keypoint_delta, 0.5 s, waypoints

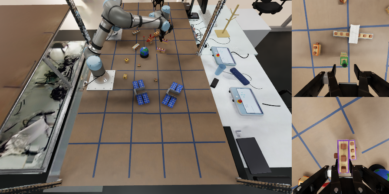R 169 880 1223, 0 100 0, -48 0 -88, 32. L 147 827 1767, 0 100 1, -100 0 2, 55. Camera 991, -1 87 49, 100 1 0

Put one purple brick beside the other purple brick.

R495496517482501473517501527 L500500500495500500504500500
